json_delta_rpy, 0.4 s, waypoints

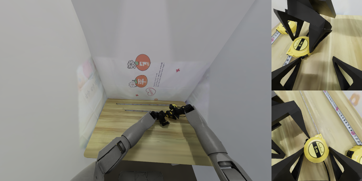R 602 -301 28, 25 52 -82, 90 -44 0, 69. L 553 -256 19, 14 -80 -58, -99 -15 -3, 89. Base. Camera 158 61 800, 72 0 -69, 0 -100 0

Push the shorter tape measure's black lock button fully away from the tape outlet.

{"right": {"position": {"x": -0.5, "y": 1.1, "z": 2.0}, "rotation": {"roll": 0.1, "pitch": -0.2, "yaw": 0.1}, "grip": 0.31}, "left": {"position": {"x": -20.8, "y": -7.7, "z": 2.5}, "rotation": {"roll": -0.7, "pitch": 1.0, "yaw": -1.0}}}
